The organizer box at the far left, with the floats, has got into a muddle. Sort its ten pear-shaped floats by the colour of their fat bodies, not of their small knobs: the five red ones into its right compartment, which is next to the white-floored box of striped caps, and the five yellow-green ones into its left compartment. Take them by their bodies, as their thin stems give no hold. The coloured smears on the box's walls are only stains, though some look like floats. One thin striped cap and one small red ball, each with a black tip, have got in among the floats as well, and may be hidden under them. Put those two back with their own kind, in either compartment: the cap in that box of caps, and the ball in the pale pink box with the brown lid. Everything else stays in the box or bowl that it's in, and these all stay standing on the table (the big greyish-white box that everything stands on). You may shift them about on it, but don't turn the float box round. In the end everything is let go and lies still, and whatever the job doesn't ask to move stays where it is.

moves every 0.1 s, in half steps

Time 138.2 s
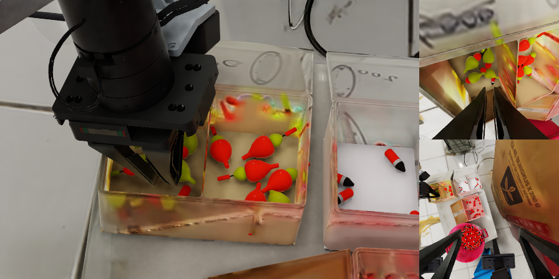C554 R563597307515589543595498470098 L502662364524596489593474474014

L504480502
L504490502
hold
L503504498
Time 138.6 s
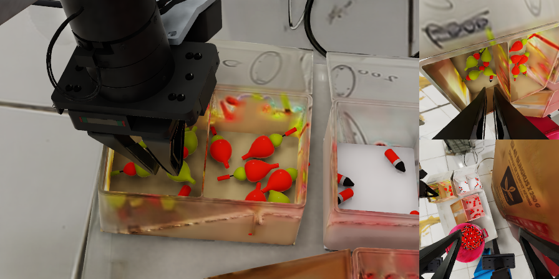C554 R563597307515589543595498470098 L502660365524596490593474473014

L503502500
L503502500
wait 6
L504502499502490503500
L506500498502480506500
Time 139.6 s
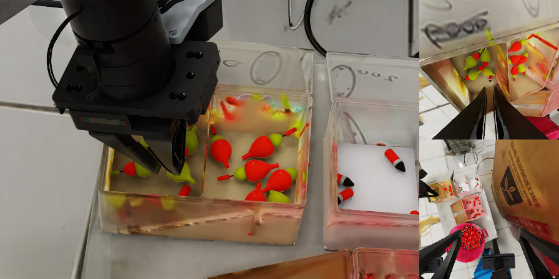C554 R563597307515589543595498470098 L502660365525596490593473475014

L507506499503474508500
L505510496503472510500
L502512496503476510500
L500514500505476509500
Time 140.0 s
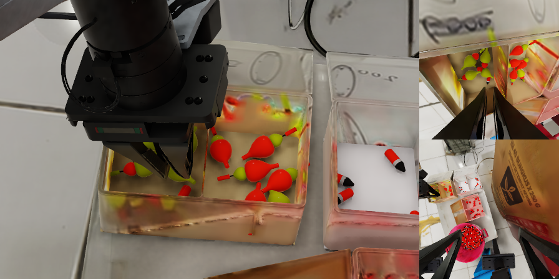C554 R563597307515589543595498470098 L504661364523597493596476484014

L497514502505478509500
L496510501503482508500
L496504501505488506500
L494504499504492505500
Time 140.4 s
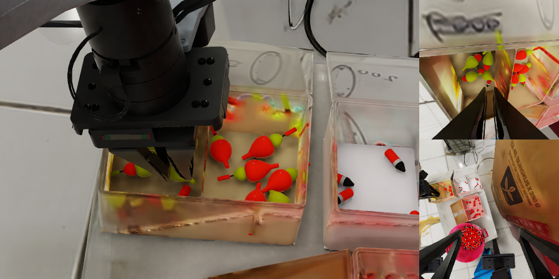C554 R563597307515589543595498470098 L504662365522597495597477491014

L495502497504494505500
L496502498504496505500
hold
hold
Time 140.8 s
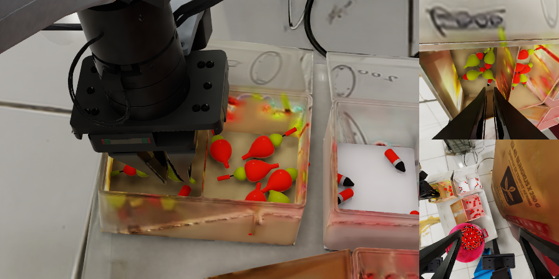C554 R563597307515589543595498470098 L504662364521598496597479492014

hold
hold
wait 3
L504510499
L507522499
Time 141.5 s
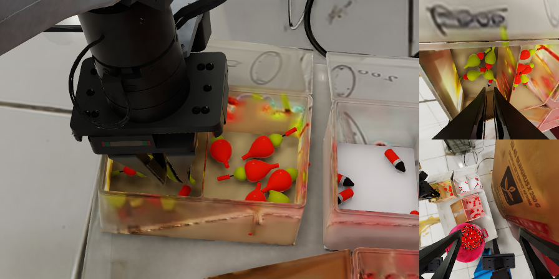C554 R563597307515589543595498470098 L504663364520598497598479493014

L507520499
L508524501
L508528501
L507532499
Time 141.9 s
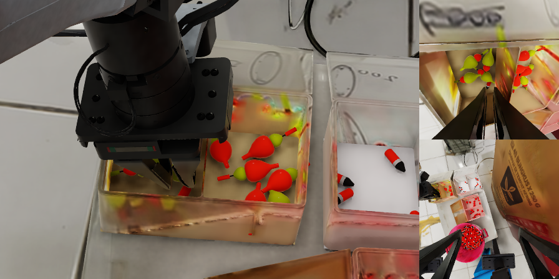C554 R563597307515589543595498470098 L505664364521598498597479492014

L503532498
L504534499
L504538499
L503536498
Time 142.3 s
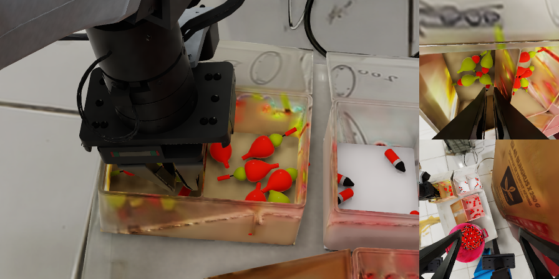C554 R563597307515589543595498470098 L505665365522598499597478492014

L502538496494500502500
L501540494492500503500
L499538496492500503500
L499538496492500503500
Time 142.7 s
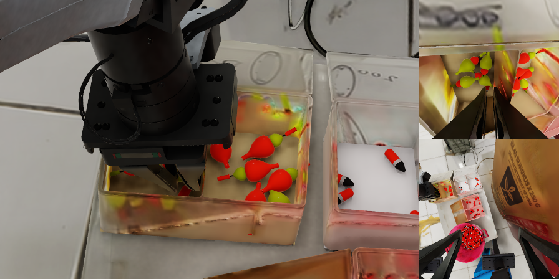C554 R563597307515589543595498470098 L506665365522598500597478492014

L499538496492500503500
L498538494492500503500
L498538494492500503495
L498538491491500505495
L497534492492500503495
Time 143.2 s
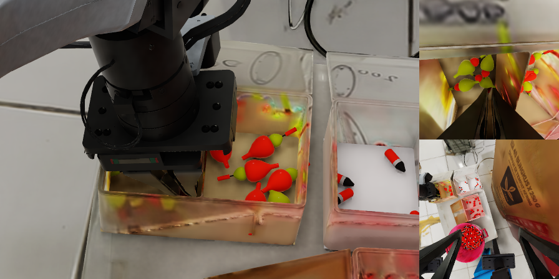C554 R563597307515589543595498470098 L506668365521598498597479492009

L499522496494500502495
L499514496496500501495
L499514496497500502495
L498516494
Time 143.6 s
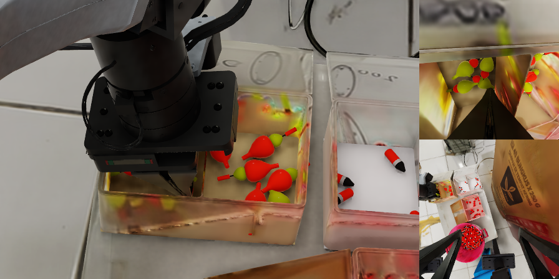C554 R563597307515589543595498470098 L506668365522598498597478492000

L497516492
L498516494
L498516494
L498516494
L498514494
L498516494
L498514494
L498514494
L498514494
L498514494
L498514494
L498514494
L498514494
L498514494
L498514494
L498514494
L495502494
L492492493
L488472494497500502509
L485452497497500502509
L483444498497500502515
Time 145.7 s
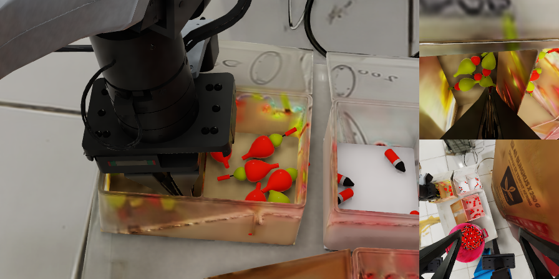C554 R563597307515589543595498470098 L505668364520598496598480493009

L486438501500500500509
L492442506503502498505
L496450508505502496500
L497452512508502497500
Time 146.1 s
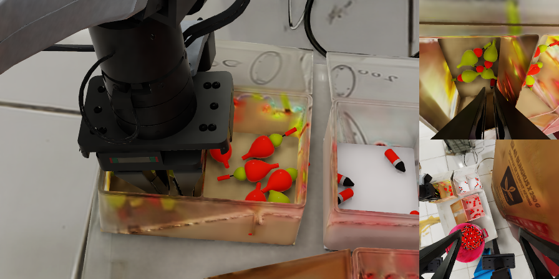C554 R563597307515589543595498470098 L504666362518598493598481494015

L497454515509502495500
L498454517509502495500
L500454516509502495500
L500456516509502495500
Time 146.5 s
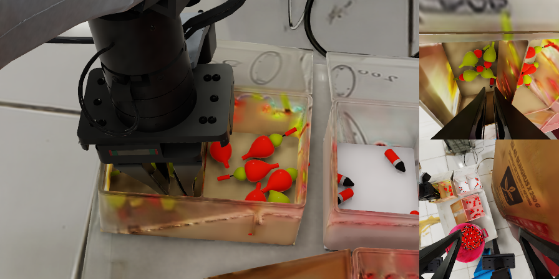C554 R563597307515589543595498470098 L504664363519598494598481493015

L499466511508500497500
L499472506506500495500
L501476504505500496500
L502482503
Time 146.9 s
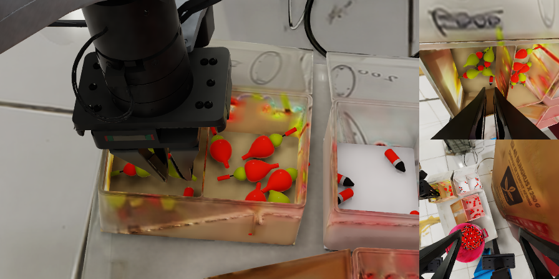C554 R563597307515589543595498470098 L504661364520598496598480492015

L501494502
hold
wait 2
L500504503500498497495
L499508506501496492495
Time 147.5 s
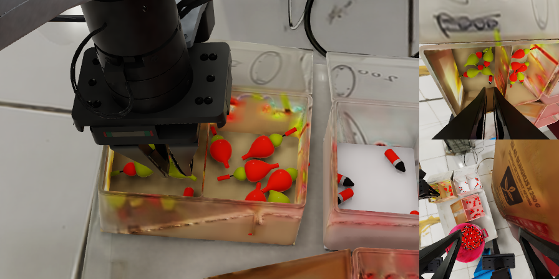C554 R563597307515589543595498470098 L504660364520598497598479492013

L502512506501494492500
L504518502500494490500
L507516499500494490500
L509512498499496493500
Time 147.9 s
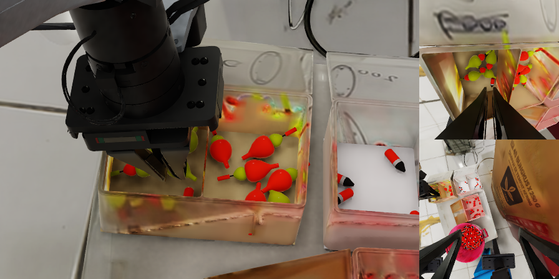C554 R563597307515589543595498470098 L503662365523597497597477494011

L507506499501496494500
L507502499501496494500
L506502498499496496500
L505502496499496496500
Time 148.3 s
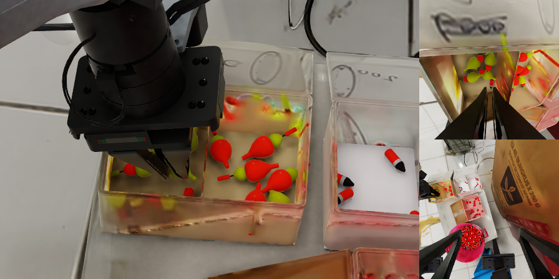C554 R563597307515589543595498470098 L504662365524597498597476494011

L503504495
L502502496
hold
hold
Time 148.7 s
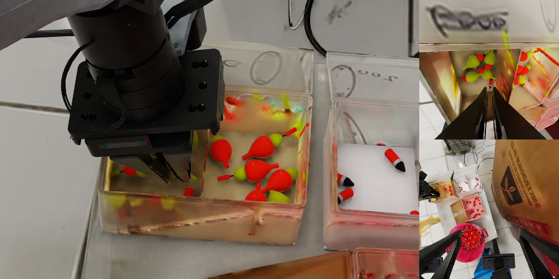C554 R563597307515589543595498470098 L504663365525597497597475495011

hold
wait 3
L506512501
L510522503
L510522503
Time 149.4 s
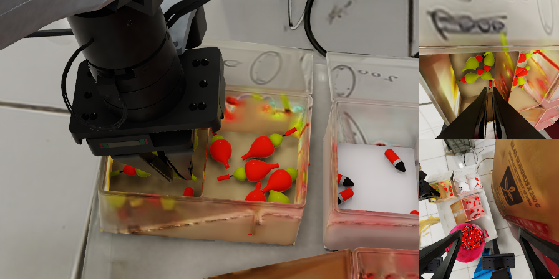C554 R563597307515589543595498470098 L504663365526597499596474496011

L510528500
L508536497
L508540497
L508538497
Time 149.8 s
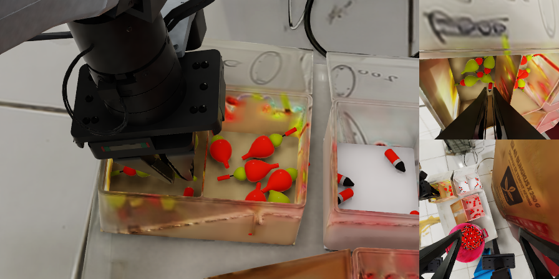C554 R563597307515589543595498470098 L505664366527596500596473496011

L510540497
L509546495495502504500
L508544491494502505500
L508546491492502503500
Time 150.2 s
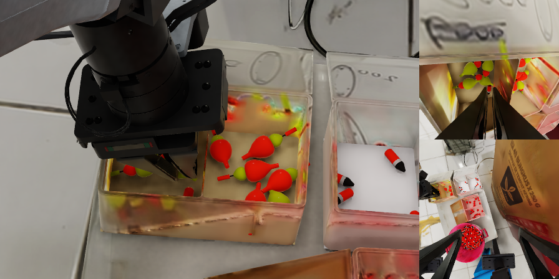C554 R563597307515589543595498470098 L505664367527596501596473496011

L507548489491502505500
L505548491491502505500
L504546489491502505500
L504542489492502506500
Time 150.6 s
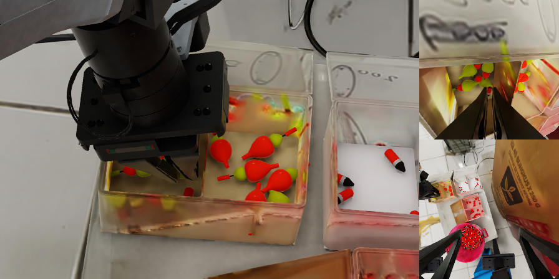C554 R563597307515589543595498470098 L506665367527596501596473496011

L504540489494502505500
L504540489492502506495
L503536490494502505495
L501524494495502504495
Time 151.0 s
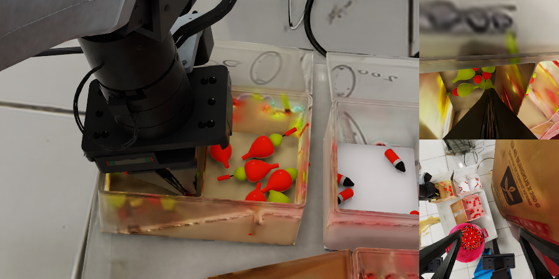C554 R563597307515589543595498470098 L506668366527596499596473496003

L499516496
L499516496
L499516496
L499516496
L499516496
L499516496
L499516496
L499516496
L499516496
L499514496
L499516496
L499516496
L499516496
L499516496
L499516496
L499516496
L499516496
L499516496
L496504495
L492492496
L486472496497500502508
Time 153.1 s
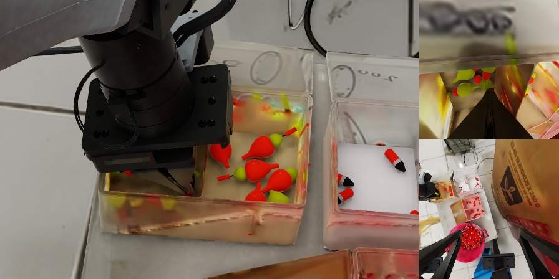C554 R563597307515589543595498470098 L506668366527596499596473496000

L483452498498500501508
L480446498498500501512
L482438504501502502508
L489442506504502499505
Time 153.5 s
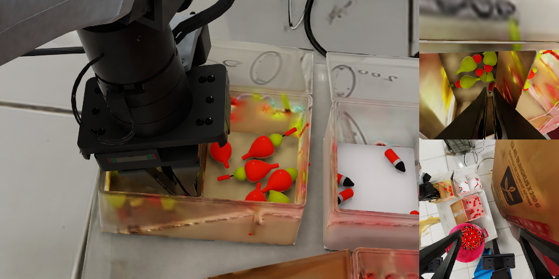C554 R563597307515589543595498470098 L505666364525597495597475497012

L490448510506502498500
L491456507506502498500
L490458510508502497500
L493456513508500497500
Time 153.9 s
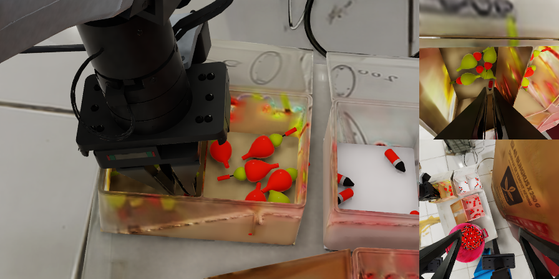C554 R563597307515589543595498470098 L505666364524597494597476497012

L493456513509500495500
L496458514509500495500
L497464510508502497500
L502470506508502497500
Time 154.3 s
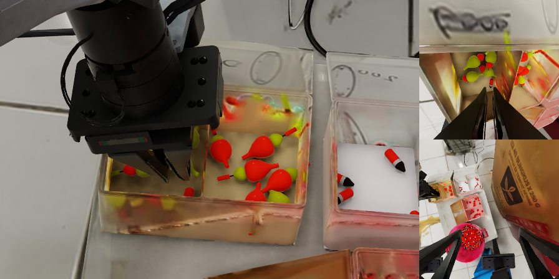C554 R563597307515589543595498470098 L504662365525597497597475496012

L502482503
L502496499
L502504499
L500508497
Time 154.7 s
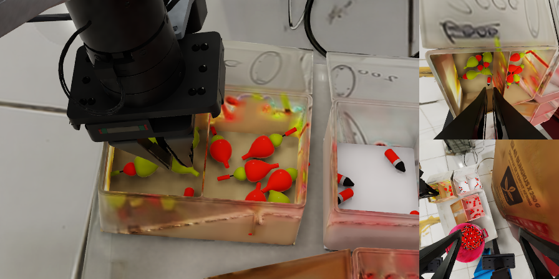C554 R563597307515589543595498470098 L504659366526596498596474495012

L500508497
L500508497
L500508497
L499508498
L498508497
L499508498
L499506498
L500504500
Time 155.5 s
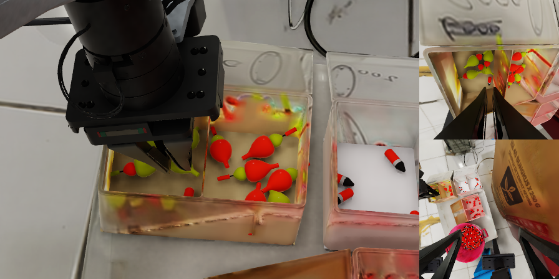C554 R563597307515589543595498470098 L504660365526597498596474495012

hold
L501504502504502502500
L500506503510504503500
L501510504514506502500
L502508509517506499500
L508496514520508497500
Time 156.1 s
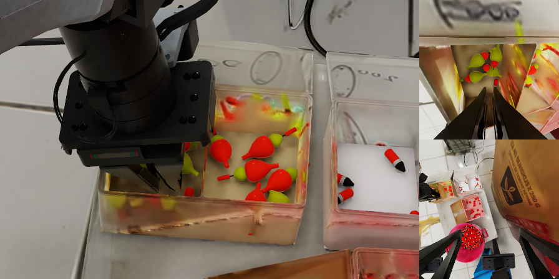C554 R563597307515589543595498470098 L502665364524597499597476494012

L514484517519506495500
L514478517516504498500
L511476514513504497500
L510478510509502498500
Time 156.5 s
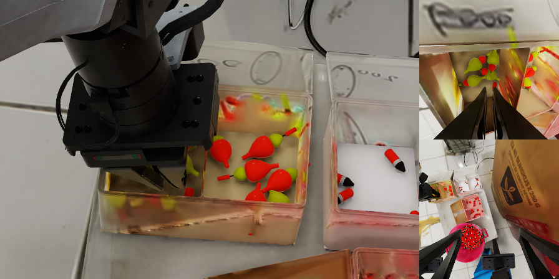C554 R563597307515589543595498470098 L503665365525597502597475491012

L509478508509502498500
L508478507509502498500
L508480507506502498500
L504486505
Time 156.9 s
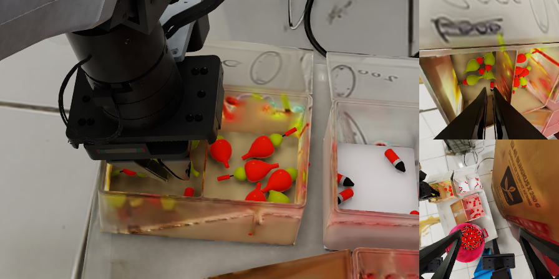C554 R563597307515589543595498470098 L504663366525597505596475490012

L501496504
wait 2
L504504499
L506508495
L508512491
L507512492
